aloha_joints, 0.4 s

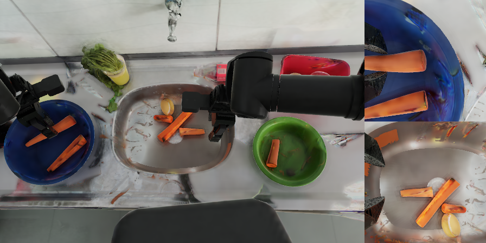R joints -82 -34 99 -106 -54 64 21, 398 -72 155, 1 19 -98, 100 -9 -1, 52. L joints -100 60 -129 -82 36 39 -52, 428 467 155, -10 0 -99, -88 -47 9, 31. Camera 134 -6 958, 34 3 -94, -5 -100 -5
[-1.744, 1.045, -2.250, -1.429, 0.634, 0.687, -0.915, 0.32, -1.429, -0.585, 1.731, -1.858, -0.937, 1.119, 0.370, 0.55]

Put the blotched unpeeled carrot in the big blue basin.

[-1.722, 1.034, -2.241, -1.409, 0.629, 0.669, -0.915, 0.46, -1.404, -0.443, 1.770, -1.679, -0.862, 1.034, 0.432, 0.54]
